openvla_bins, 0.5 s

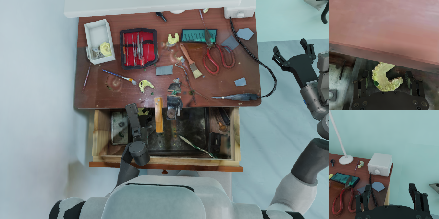R 367 -184 739, -21 -88 42, 96 -27 -9, 72. L -103 11 1142, -5 -59 81, 97 -22 -10, 69. Camera 973, -14 -15 -98

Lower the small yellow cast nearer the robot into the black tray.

128 128 128 128 128 128 255 120 142 62 147 123 127 104
